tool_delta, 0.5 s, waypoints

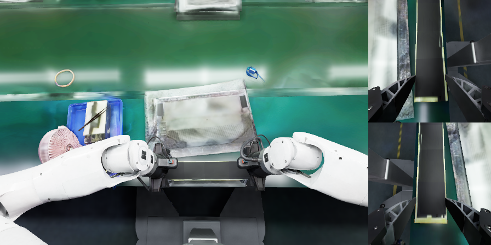R 151 791 125, -34 94 -1, -1 0 100, 62. L -98 790 125, 34 94 0, -1 0 -100, 62. Camera 832, -6 93 36, 100 6 0

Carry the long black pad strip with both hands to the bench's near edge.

R498497512500500500489 L496504513499500500489
